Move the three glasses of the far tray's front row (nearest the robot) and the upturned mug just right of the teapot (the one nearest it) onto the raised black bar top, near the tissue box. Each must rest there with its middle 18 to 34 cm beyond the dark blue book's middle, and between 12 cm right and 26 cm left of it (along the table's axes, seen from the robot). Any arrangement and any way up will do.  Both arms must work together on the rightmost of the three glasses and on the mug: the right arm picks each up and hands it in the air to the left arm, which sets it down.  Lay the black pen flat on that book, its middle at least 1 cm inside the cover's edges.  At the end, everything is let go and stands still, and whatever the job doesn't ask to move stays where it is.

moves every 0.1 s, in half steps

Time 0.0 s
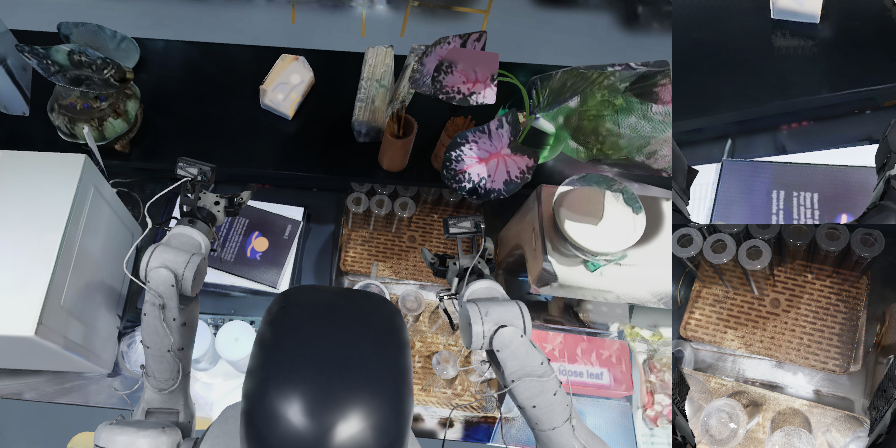C565 R563744353492557582599499510121e606750251 L445741395525527593596502473120e421766269

R495516516500494500494 L523508501496506502500
R489532528500488500494 L545518500493512503500
R485548538499484502483 L564524501492516505488
R485552542499482502485e496504507 L568528501492518505488
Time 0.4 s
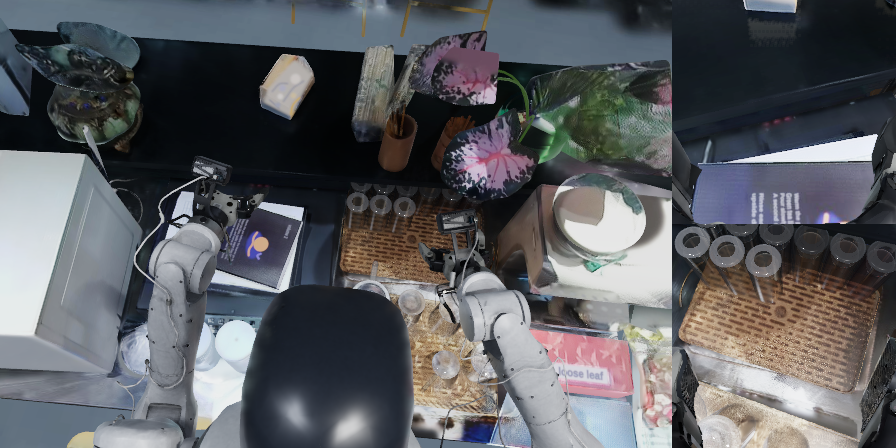C565 R560750359484556581598499520107e604751252 L454745395532532589594503465113e422766271

R488546533497486501491e499500509 L561522501493514503492
R492542535498486499485 L558522502491514503490
R486544544500482500486 L565524502490516505491
R486550544499482502492 L568524501492518505494
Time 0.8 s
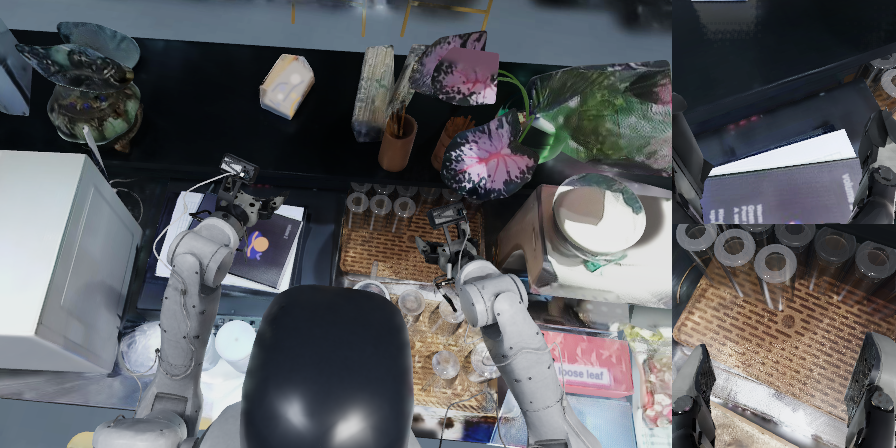C565 R558759367474557578595499532089e603752254 L466750395540538583589504455101e424765275

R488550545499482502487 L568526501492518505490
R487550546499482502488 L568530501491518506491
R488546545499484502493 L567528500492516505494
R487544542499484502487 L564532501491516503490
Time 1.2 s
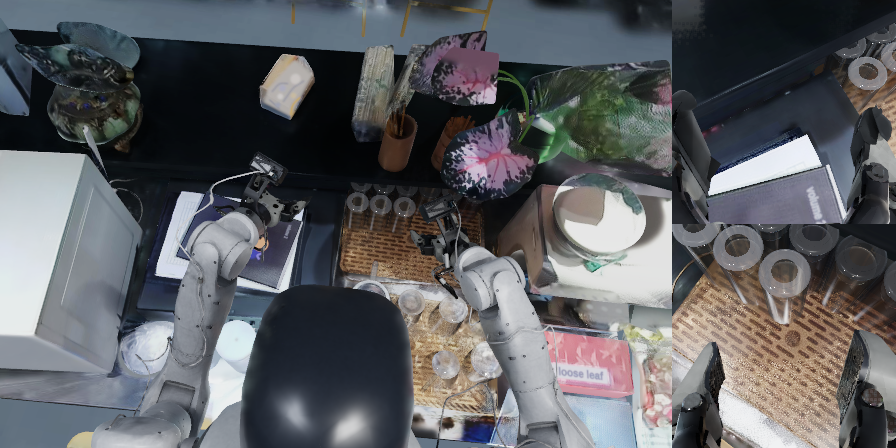C565 R556768375465557574590499543078e600753259 L478755395547544577584504446092e426763279

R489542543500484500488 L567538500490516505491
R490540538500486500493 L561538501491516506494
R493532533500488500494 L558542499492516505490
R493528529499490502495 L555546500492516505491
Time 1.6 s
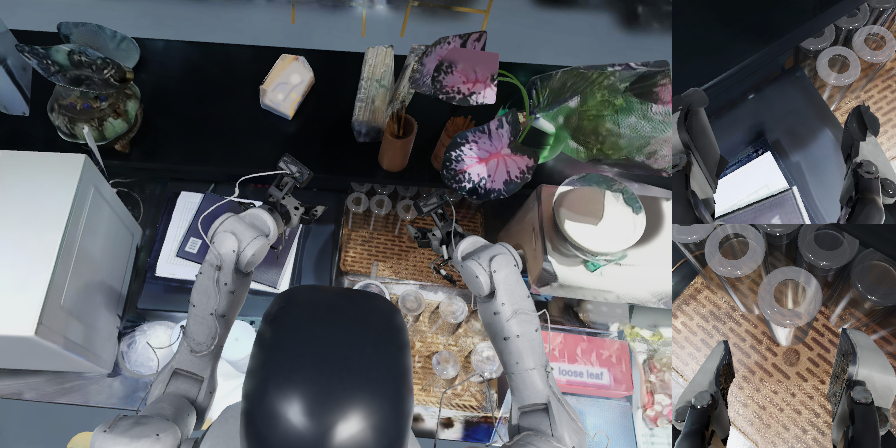C565 R554776384456557570585500553063e597753265 L491765395555551567576503435077e430761284

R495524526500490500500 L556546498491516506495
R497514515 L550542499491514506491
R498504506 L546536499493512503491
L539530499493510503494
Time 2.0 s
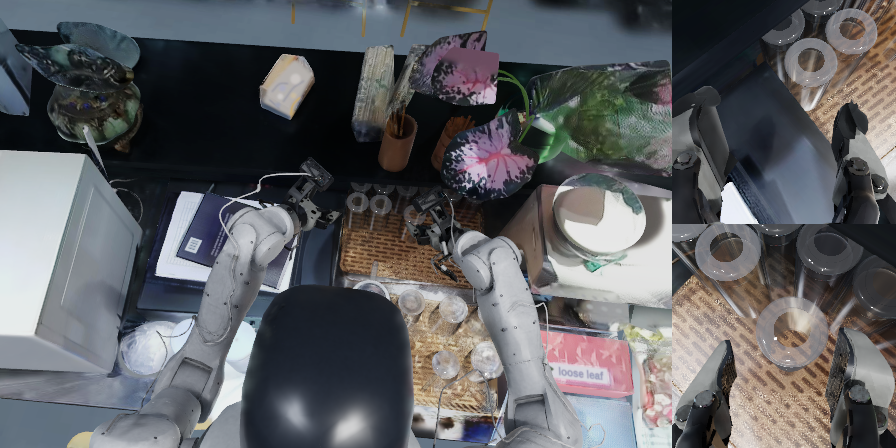C565 R554779386454557568583500556062e595753268 L501773395558556559570502428067e433760287

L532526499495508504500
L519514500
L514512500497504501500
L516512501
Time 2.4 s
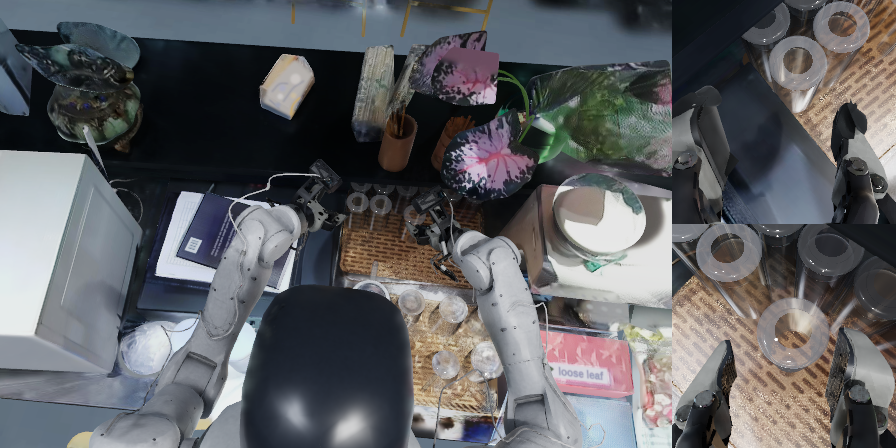C565 R553779386454557568583500556062e595753268 L505777395560558555567501426066e434759289

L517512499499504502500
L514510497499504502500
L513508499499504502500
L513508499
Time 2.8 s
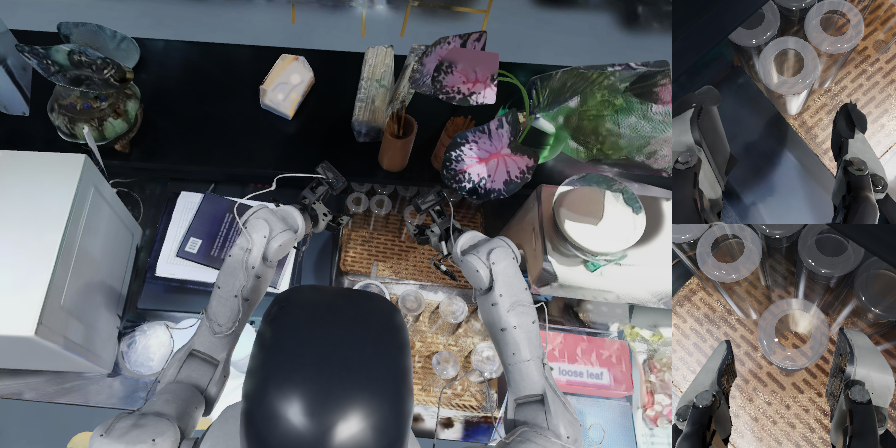C565 R553779386454557568583500556062e595753268 L507779395560559553566501425066e435758290

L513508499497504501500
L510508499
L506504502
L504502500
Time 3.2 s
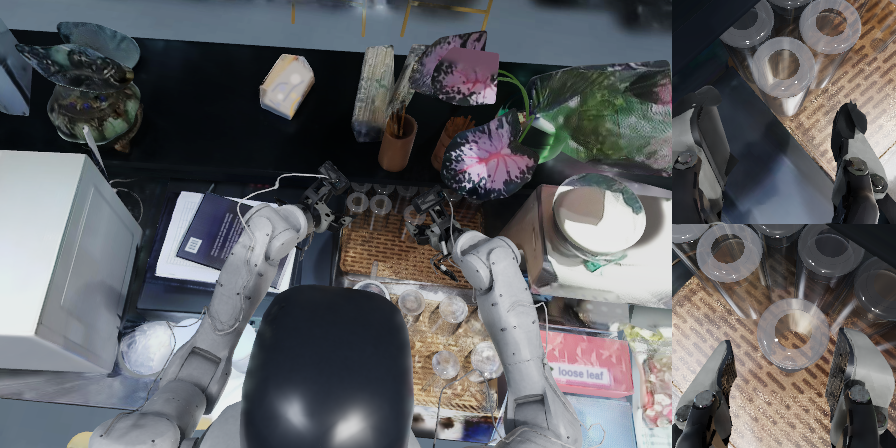C565 R553779386454557568583500556062e595753268 L508780395561560552565500424066e436757291

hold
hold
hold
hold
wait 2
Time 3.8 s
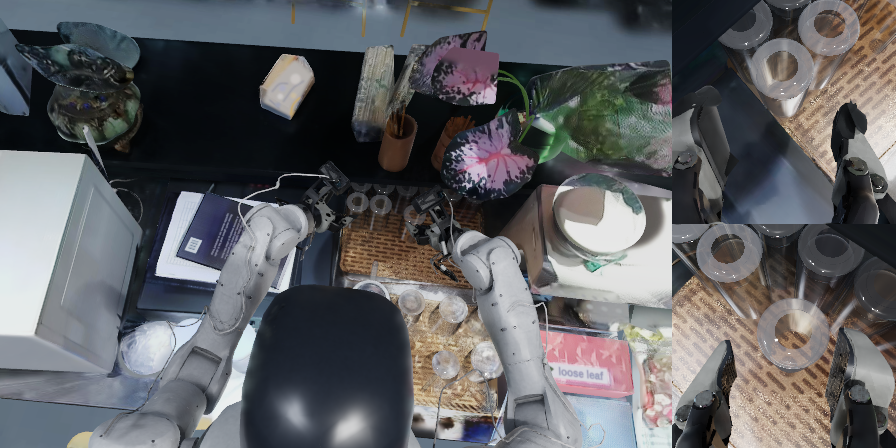C565 R553779386454557568583500556062e595753268 L509780395561560552564500424066e436757291

R506512499498506499511 L512512510501502498500
R512524496498512499511 L528524520504504498500
R501536506497510501507 L533536526501504498500
R492540516497506501500 L537538528501504498500
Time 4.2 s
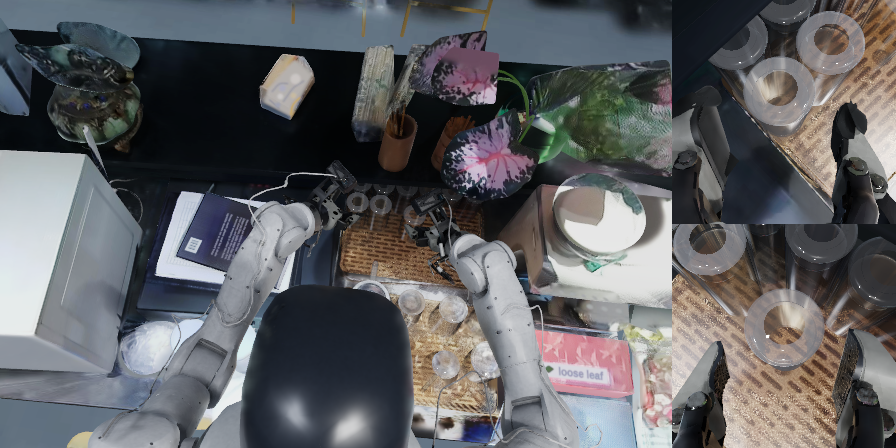C565 R554784387458558570586500551072e594754268 L514785399564557552563501422066e439755294

R487530520 L528530523
R489520521 L521522516
R492510516 L512512510
R495506508 L507506507
